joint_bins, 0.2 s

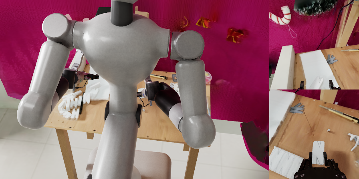R joints -39 11 -30 -116 1 31 -16, 235 -45 48, 64 26 -73, 35 -94 -2, 30. L joints 56 8 -3 -128 -3 17 -7, 256 229 124, 80 -13 -59, -15 -99 0, 69. Camera -968 -189 1260, 71 11 -70, 15 -99 0

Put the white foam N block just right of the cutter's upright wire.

144 127 129 148 129 115 134 89 128 128 128 128 128 128 128 255
